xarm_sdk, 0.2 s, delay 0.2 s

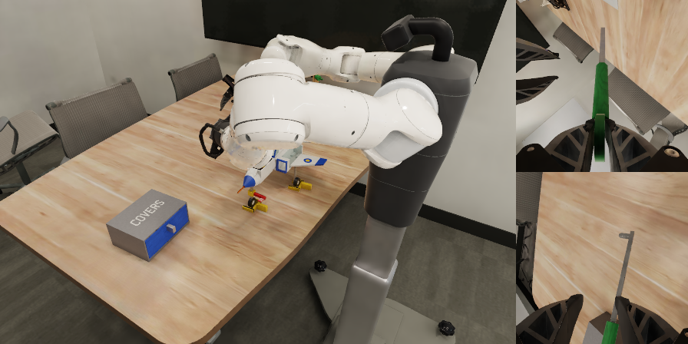R 541 1 293, 63 15 -76, -72 -26 -65, 31. L 508 110 290, 81 -52 -27, 17 66 -74, 7. Camera -65 823 744, 42 -71 -56, -86 -51 0
right.set_servo_cartesian([540.8, 0.7, 293.0, -139.5, -3.0, -72.8])
right.set_gripper_position(316)
left.set_servo_cartesian([507.8, 110.0, 289.5, -110.2, 38.4, -135.4])
left.set_gripper_position(70)

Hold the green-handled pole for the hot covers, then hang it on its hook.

right.set_servo_cartesian([543.1, 17.2, 288.9, -141.9, 3.8, -71.9])
right.set_gripper_position(317)
left.set_servo_cartesian([517.9, 100.6, 290.7, -107.8, 45.3, -133.8])
left.set_gripper_position(0)
